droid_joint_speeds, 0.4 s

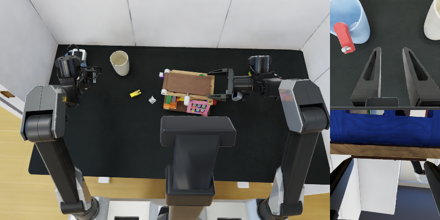R joints 8 118 -70 -7 66 129, 412 -120 171, 12 96 -27, -99 12 -1, 93. L joints 6 110 -58 -23 -4 8, 490 364 145, 77 2 -64, -4 -100 -9, 30. Camera -30 40 968, 39 1 -92, 1 -100 -1

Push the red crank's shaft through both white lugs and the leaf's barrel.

[0.00, 0.00, 0.00, 0.00, 0.00, 0.00, 0.01, 0.23, 0.11, 0.24, -0.51, 0.08, -0.36, 0.67]
